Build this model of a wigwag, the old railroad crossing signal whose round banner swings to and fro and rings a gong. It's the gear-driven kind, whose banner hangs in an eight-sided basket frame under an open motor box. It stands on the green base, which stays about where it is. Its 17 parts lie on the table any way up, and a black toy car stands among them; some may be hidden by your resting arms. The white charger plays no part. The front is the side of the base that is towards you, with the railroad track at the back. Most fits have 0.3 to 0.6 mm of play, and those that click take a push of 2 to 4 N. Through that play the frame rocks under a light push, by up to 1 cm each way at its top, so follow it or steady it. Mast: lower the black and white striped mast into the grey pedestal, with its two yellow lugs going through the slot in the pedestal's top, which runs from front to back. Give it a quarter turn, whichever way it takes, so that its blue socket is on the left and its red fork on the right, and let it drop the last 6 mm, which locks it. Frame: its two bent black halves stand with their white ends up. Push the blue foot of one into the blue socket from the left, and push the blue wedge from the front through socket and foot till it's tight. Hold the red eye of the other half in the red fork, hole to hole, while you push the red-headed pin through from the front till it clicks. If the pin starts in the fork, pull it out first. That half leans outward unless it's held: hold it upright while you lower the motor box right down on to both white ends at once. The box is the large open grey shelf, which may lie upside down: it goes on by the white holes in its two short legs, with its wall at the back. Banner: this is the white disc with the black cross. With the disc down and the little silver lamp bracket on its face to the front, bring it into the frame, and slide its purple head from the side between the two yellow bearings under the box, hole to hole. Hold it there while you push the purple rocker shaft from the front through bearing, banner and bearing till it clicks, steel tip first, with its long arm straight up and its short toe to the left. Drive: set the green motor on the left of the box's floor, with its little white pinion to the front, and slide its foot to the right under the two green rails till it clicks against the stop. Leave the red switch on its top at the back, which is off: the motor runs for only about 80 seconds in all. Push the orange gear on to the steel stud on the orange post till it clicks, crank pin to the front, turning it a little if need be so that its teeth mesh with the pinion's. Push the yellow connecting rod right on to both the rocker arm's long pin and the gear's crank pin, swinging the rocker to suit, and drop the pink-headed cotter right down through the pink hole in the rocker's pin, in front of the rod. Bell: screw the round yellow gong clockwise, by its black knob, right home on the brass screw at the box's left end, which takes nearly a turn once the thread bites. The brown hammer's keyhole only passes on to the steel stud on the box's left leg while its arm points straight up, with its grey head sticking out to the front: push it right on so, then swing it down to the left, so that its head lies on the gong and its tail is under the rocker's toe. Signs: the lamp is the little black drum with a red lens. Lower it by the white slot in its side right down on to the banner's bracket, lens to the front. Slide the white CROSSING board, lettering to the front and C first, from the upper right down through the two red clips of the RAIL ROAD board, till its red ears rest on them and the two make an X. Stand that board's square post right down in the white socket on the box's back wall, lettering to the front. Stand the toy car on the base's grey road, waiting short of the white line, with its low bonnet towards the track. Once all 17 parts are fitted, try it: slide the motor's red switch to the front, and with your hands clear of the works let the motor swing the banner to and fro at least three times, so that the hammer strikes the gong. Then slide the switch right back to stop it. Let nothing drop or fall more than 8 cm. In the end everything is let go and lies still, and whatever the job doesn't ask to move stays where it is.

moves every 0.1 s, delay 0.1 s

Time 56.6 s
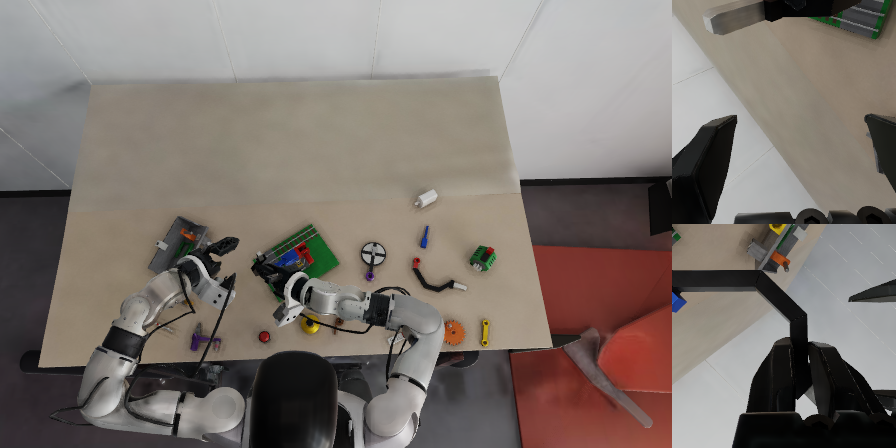C567 R463730323422537551441430460010e544708288 L449720328541568560440570462074e413687257

R506501504
R506500504
R506500506
R507501507
R508501508
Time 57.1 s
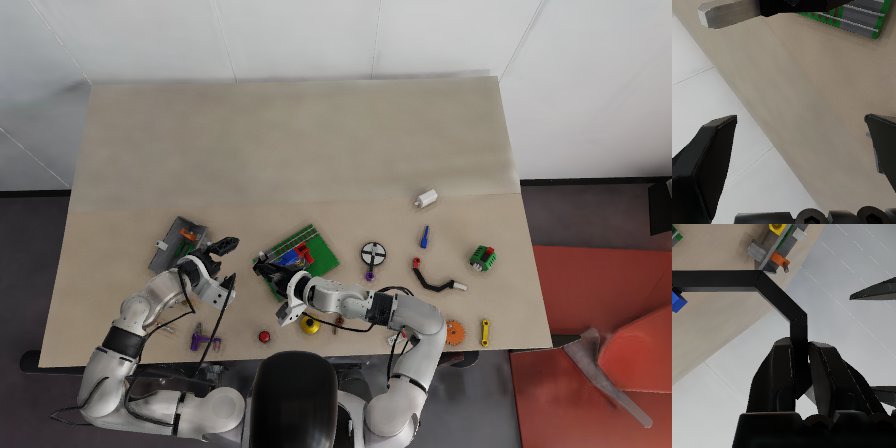C567 R465730324422537551441430460010e545708287 L449720328541568560440570462074e413687257

R506500505
R504500503
R504500503
R504500503
R503500503
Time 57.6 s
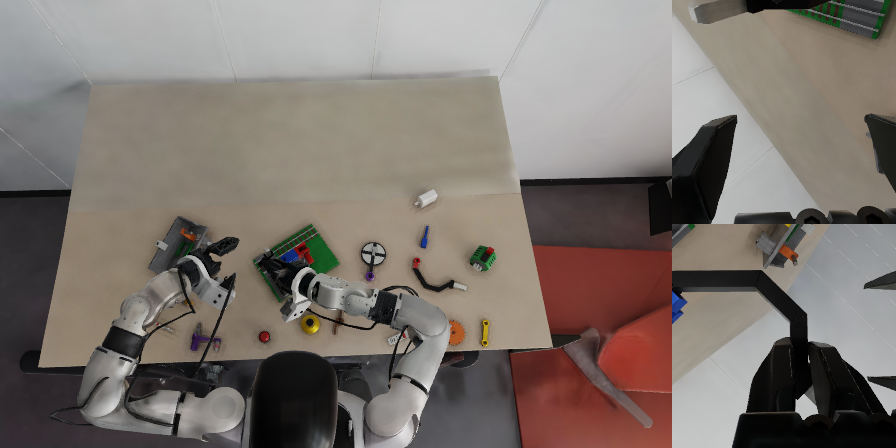C567 R466730325422537551441430460010e546707287 L449720328541568560440570462074e413687257

R504500504
R504500504
R504500503
R503500503
R503500503
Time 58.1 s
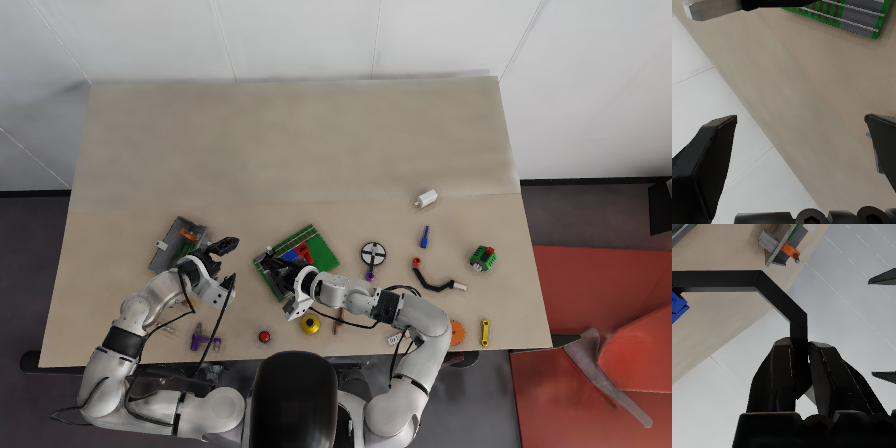C567 R467730326422537551441430460010e546707287 L449720328541568560440570462074e413687257

R503500503
R503500503
R503500503
R503500503
R503500503
R502500503
R502500503
R502500503
R501500502
R501500501500500500514
R501500501500500500509
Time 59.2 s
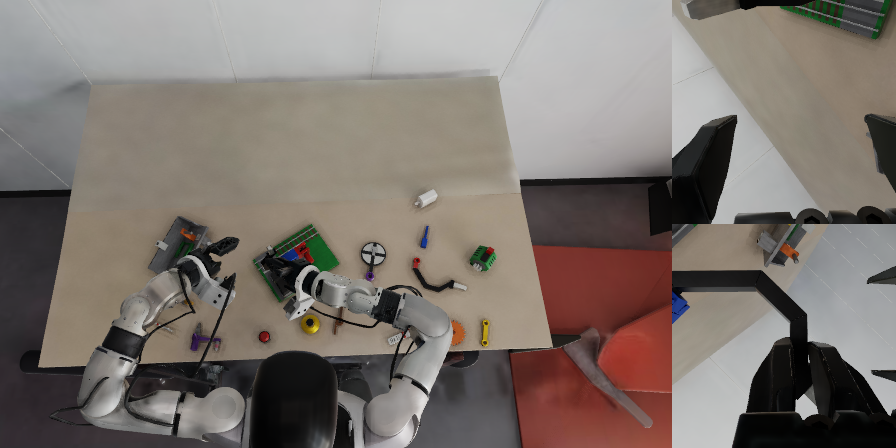C567 R468730327422537551441430460012e547707286 L449720328541568560440570462074e413687257

R500500500500499500505
R497501497
R497501497
R498500497
R498501497
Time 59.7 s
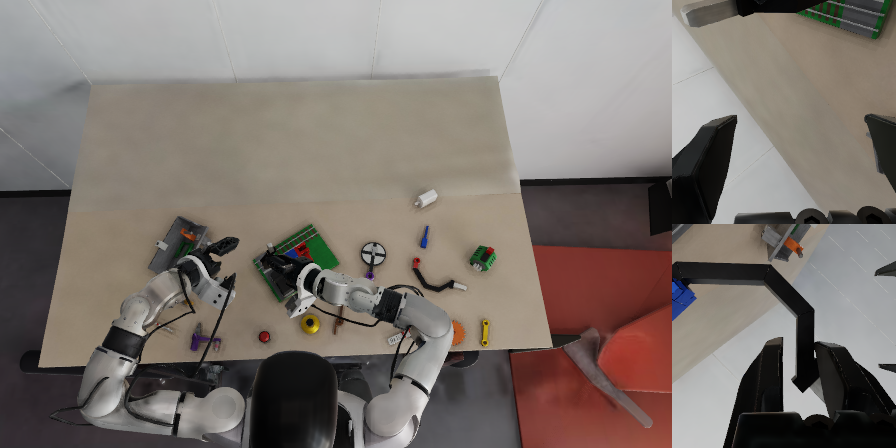C567 R469730327423536552440430460018e547707286 L449720328541568560440570462074e413687257

R499500498
hold
hold
hold
hold
R508498492499501501500 L500500500500500500460
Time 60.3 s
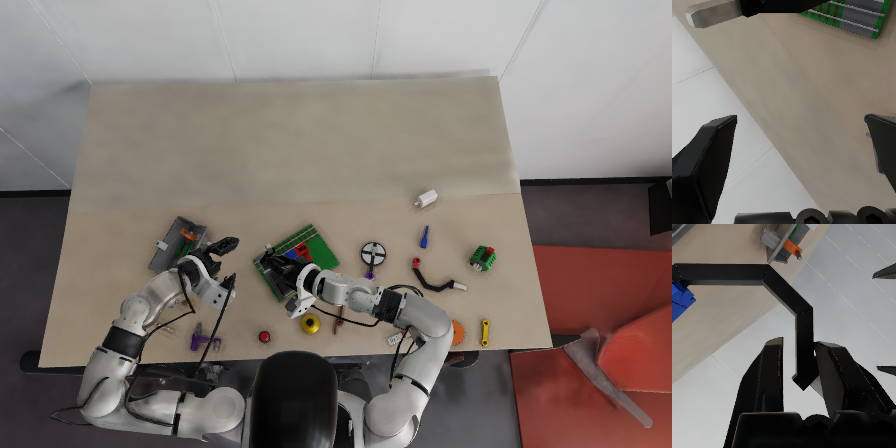C567 R469730327422537551441430460018e548707286 L449720328541568560440570462074e413687257

R517496484 L500500500500500500460
R522494482495503502500 L500500500500500500469
R522493483492504503500 L500500500500500500488
R519494489488507505500
R518497494485510506500
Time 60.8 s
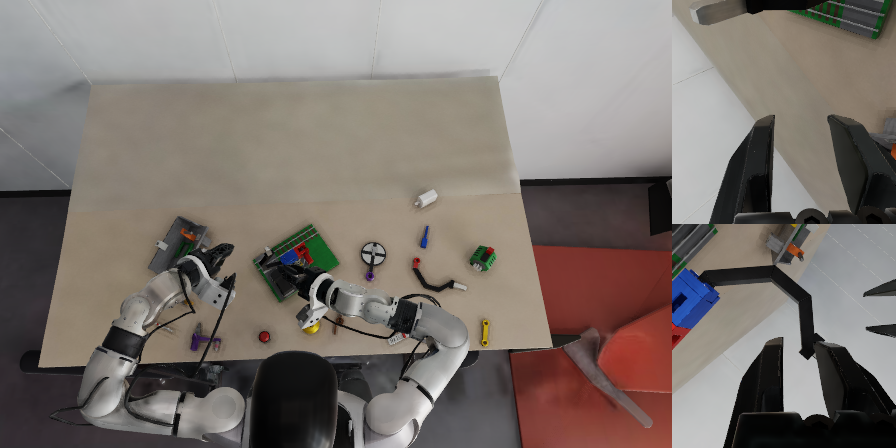C567 R476728321424538552440427466018e555706281 L449720328541568560440570462030e413687257

R516500498483512507500
R517502501481514508500
R516504503481514508500
R516505504481514507500
R516506504481514507500
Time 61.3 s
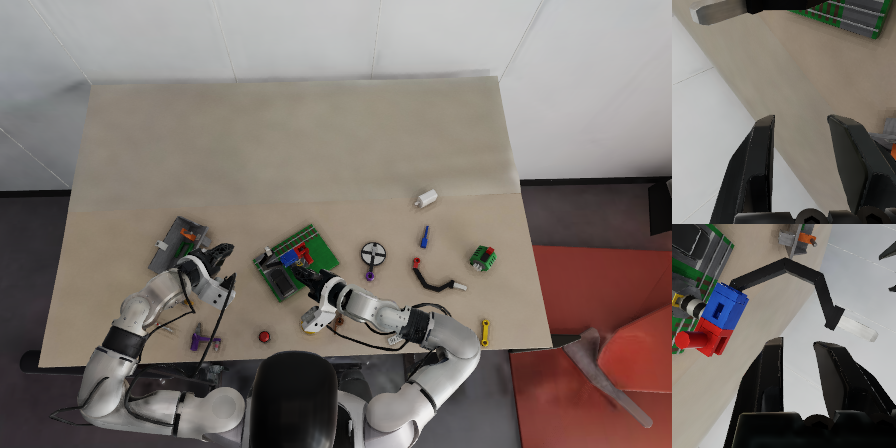C567 R484729320430544556447415500018e559707277 L449720328541568560440570462030e413687257

R516508504480514507500
R515509505480514507500
R515510505481514507500
R515511505481514506500
R515512506481514506500
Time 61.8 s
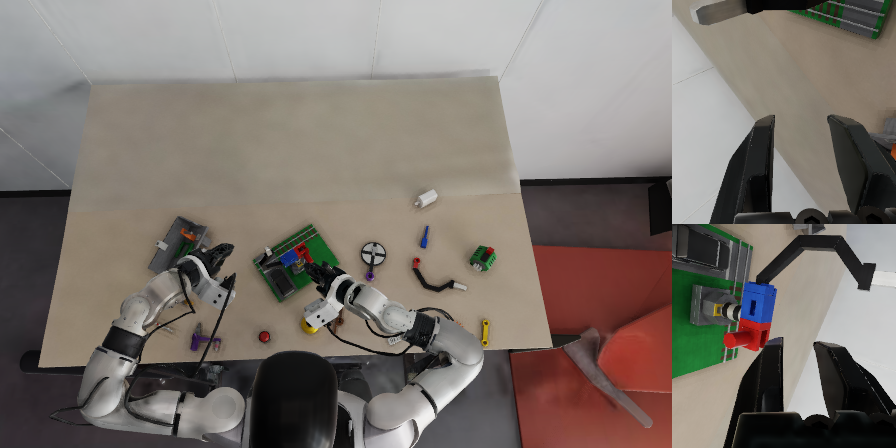C567 R490732321436553556460415534018e561709275 L449720328541568560440570462030e413687257

R514512506481514507500
R514514506480514507500
R512515506480514507500 L505499490498502502500
R511515507480514507500 L509498481495504504500
R511516507480514507500 L519500474494507505500
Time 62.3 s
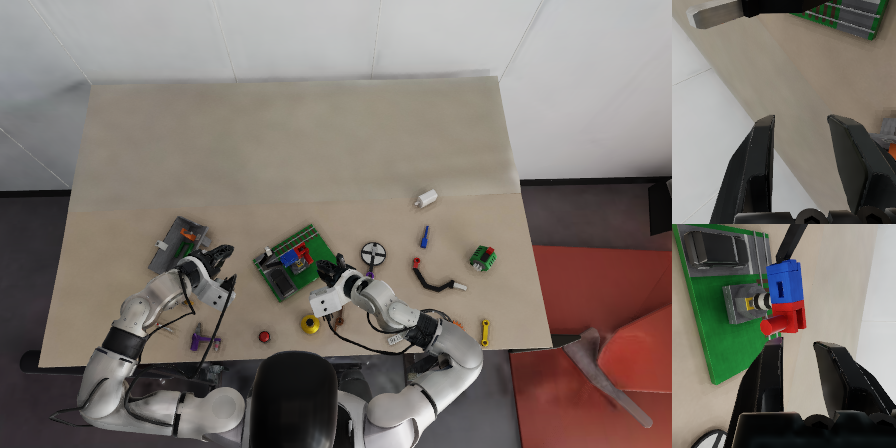C567 R494736323440560553476424560018e561711274 L449721326541570559438568461030e413687257

R511517507480514507500 L526503473495509505500
R510517507482513506500 L532510479498509504500
R509517507483513506500 L536514485500508502500
R507513506487510504500 L529512492501506501500
R506513505487509504500 L527515498503503500500
